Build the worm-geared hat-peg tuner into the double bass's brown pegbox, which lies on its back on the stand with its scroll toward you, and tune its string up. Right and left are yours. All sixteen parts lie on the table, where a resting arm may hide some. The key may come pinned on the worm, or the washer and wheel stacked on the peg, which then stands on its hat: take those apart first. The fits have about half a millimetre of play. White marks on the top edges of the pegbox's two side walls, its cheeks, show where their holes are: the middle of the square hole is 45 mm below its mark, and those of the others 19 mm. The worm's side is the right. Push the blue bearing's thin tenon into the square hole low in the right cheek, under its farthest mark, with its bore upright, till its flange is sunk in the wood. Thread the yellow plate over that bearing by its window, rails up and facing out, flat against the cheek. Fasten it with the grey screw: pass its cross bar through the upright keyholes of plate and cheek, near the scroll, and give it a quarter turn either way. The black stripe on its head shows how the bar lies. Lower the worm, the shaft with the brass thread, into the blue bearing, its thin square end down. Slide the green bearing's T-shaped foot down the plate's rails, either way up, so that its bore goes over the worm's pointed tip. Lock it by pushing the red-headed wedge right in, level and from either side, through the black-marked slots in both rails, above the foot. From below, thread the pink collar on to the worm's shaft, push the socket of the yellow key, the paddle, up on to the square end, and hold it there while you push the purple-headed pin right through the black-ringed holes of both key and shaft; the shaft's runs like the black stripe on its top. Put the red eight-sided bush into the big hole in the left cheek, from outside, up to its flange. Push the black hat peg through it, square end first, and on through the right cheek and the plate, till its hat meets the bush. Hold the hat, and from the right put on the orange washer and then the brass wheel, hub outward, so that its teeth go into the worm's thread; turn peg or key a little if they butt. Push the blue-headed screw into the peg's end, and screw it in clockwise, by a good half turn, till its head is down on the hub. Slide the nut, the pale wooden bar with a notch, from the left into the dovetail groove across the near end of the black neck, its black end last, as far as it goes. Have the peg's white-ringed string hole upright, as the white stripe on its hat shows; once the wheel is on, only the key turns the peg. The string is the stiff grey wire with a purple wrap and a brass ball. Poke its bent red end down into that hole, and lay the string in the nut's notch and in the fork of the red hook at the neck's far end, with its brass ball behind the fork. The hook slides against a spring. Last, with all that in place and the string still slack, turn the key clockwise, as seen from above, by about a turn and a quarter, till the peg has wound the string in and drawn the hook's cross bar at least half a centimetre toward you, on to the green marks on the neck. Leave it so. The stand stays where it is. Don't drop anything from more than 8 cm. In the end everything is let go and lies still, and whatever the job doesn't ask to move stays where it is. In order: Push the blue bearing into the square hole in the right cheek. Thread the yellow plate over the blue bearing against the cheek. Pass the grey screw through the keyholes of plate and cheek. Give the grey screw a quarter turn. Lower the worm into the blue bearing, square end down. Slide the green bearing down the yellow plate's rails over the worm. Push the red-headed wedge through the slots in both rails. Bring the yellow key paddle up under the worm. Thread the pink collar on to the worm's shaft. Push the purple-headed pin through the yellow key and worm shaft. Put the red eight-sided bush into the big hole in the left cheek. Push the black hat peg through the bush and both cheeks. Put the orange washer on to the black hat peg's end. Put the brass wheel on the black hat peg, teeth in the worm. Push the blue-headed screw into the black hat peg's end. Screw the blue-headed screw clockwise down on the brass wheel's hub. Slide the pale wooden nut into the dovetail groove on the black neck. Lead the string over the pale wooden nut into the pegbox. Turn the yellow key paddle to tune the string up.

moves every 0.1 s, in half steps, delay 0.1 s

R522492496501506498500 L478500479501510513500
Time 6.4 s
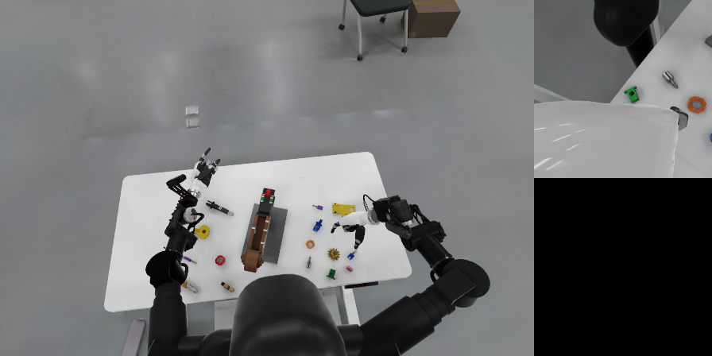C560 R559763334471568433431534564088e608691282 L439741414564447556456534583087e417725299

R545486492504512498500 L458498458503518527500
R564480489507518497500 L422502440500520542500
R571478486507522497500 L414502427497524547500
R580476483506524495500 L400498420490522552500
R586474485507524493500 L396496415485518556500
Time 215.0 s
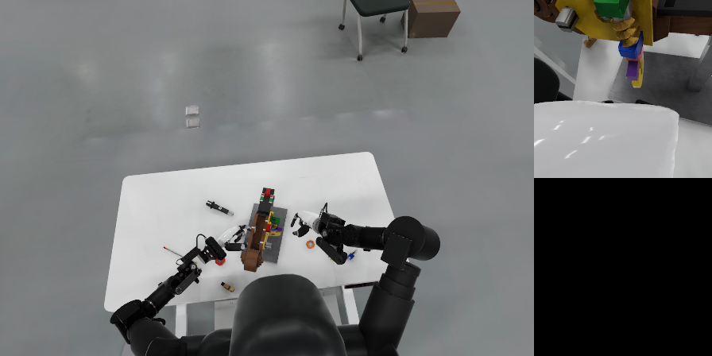C560 R515764346432569475488523597025e576668302 L475781342594531484524474594028e394739268

R522494501493502510500 L449518481539532549508
R520492502493502510500 L449516481540532548509
R523492502493502510500 L451514483539532545508
R523492502493502510500 L452514481538532547510
R523492502492502511500 L452514481538532547508
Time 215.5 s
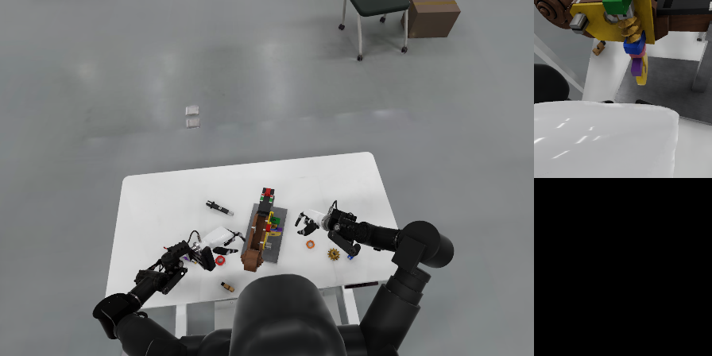C560 R519762345426561471486528595025e583669299 L462786336565573479563464569041e386728270

R523492502492502511500 L451514483538532547509
R523494502493504510500 L451514483540530548507
R522494501494502508500 L453514484539530545510
R520494499493502507500 L454514482536530543508
R520494502493502507500 L459512486531524539505
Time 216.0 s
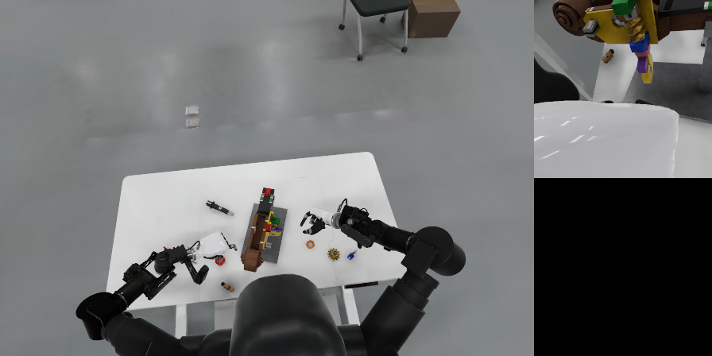C560 R524759345421552467483533593025e588670296 L450791330523597496592480534053e381718269

R519494501493502510500 L465508487529522535500
R520496502493502510500 L470506491526520528500e490464500
R520496502494502508500 L474506492523516523500e493466503
R513498502 L486500500512508514500
R507502500 L498496503
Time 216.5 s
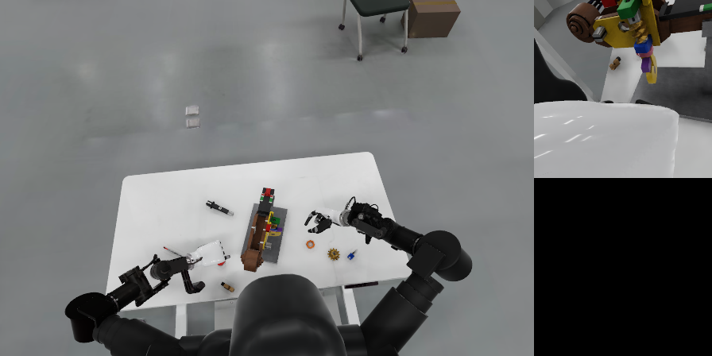C560 R527758345417544465481537591025e592671294 L442794326497599516599500514054e378710268

R503504500 L498498506
L499498504
L499498504
L499498504
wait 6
L500516503
L500530503
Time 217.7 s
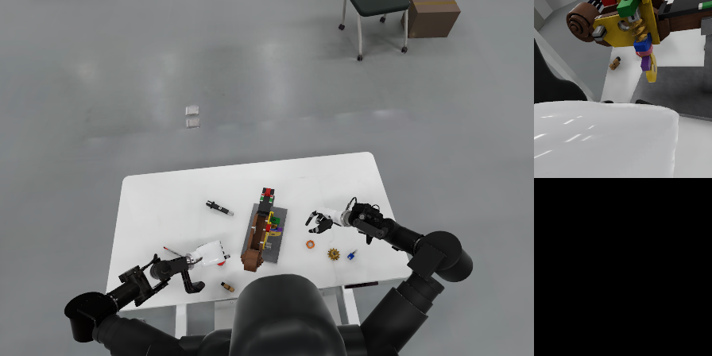C560 R528758345417544465481537591025e592671293 L442794327497598517599501514054e378710268

L501538498
L502536497
L504528498e511500522
L504522498e509492526
L502508504502502501486
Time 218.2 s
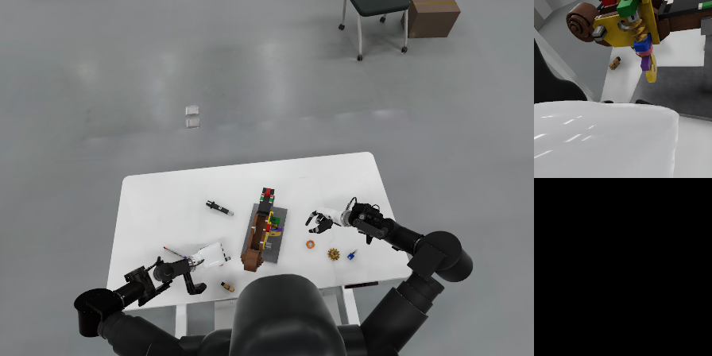C560 R528758345417544465481537591025e592671293 L442801327497599516599501514054e380713271

L503502502502502501486
L503500500500500500460
L503500500500500500460
L501500498500500500465
L501500498500500500466
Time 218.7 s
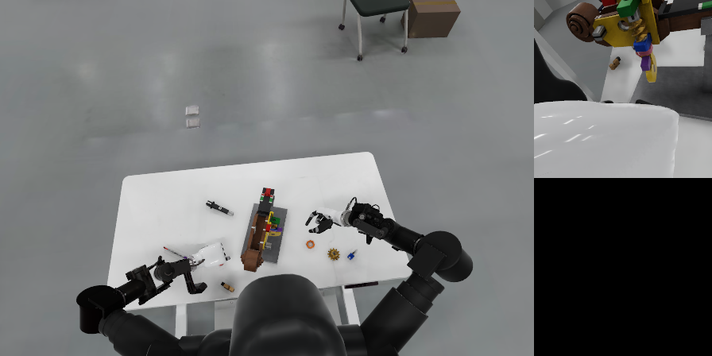C560 R528758345417544465481537591025e592671293 L442802328496598517599501514038e381712272

L501500498500500500466
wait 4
L503470500497496498490
L504440501491494496490
L512434511477480491490
L519446518463466486490
L529450518457462482490
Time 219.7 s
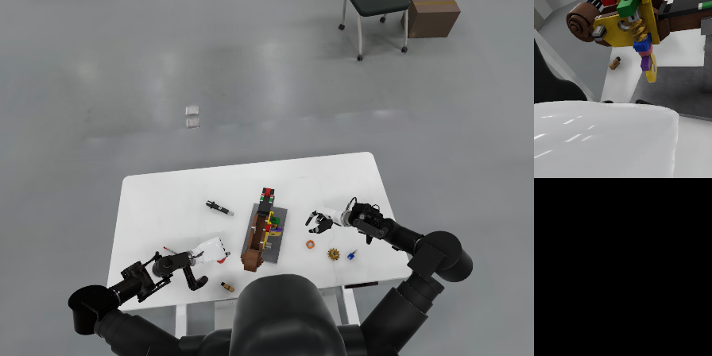C560 R528758345417544465481537591025e592671293 L444793328500600503596499527038e380708272

L532452520455460480490
L531452522455460480490
L531452522454460482490e515488530
L530454524454458482490e516490529
L530454524454458482490
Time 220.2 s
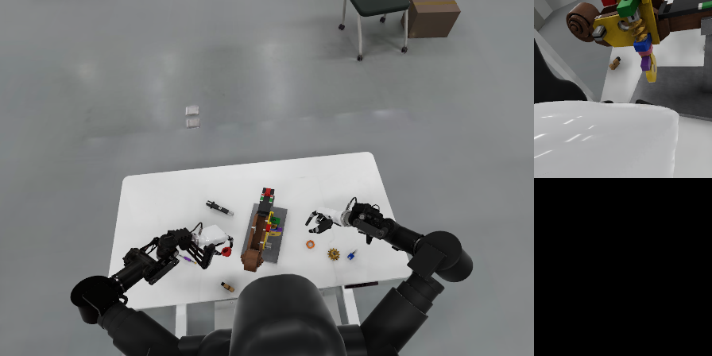C560 R528758345417544465481537591025e592671293 L451781332524590464579504562038e383705278

L530454524454458482490
L530454524455458480490
L530454524455458480490
L528456522454458482490
L528454522454458482490
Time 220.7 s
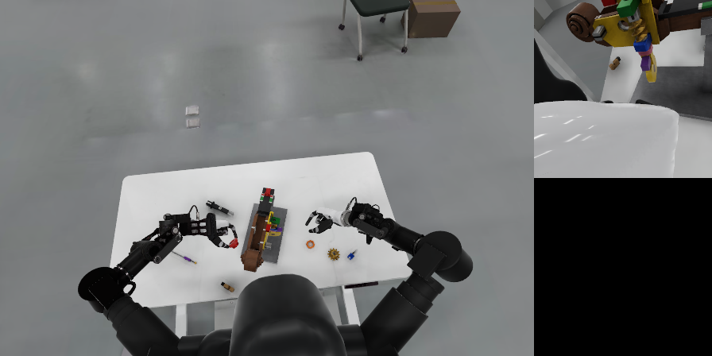C560 R528758345417544465481537591025e592671293 L459769337557561445551526582038e386705283

L529454521454458482490
L528456522455458483490
L527460521457460484490
L523464519462464485490
L520466517466468486490e511466515
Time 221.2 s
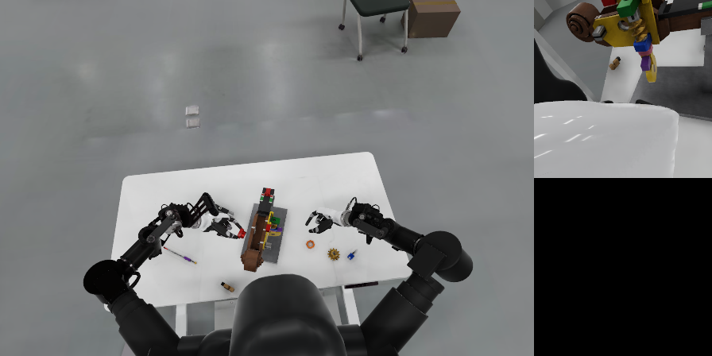C560 R528758345417544465481537591025e592671293 L466758342584527454525556579038e390703288

L517472514471474489490e512460514
L513472516477478491490
L509484509488488496490
L502496504
hold
